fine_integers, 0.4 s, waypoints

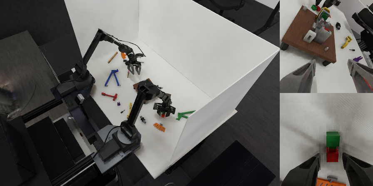R 321 -267 23, -1 0 -100, 59 -81 0, 37. L 371 121 95, -34 -89 -32, -82 11 56, 55. Camera -222 -696 1231, 36 46 -81, 79 -61 0
32060,-26735,2275,29838,9787,-92,3688,37058,12090,9451,15228,-11659,3938,5463

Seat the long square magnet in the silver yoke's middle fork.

32171,-26742,2221,29826,9784,-11,0,37069,12084,9467,15240,-11676,3949,5532
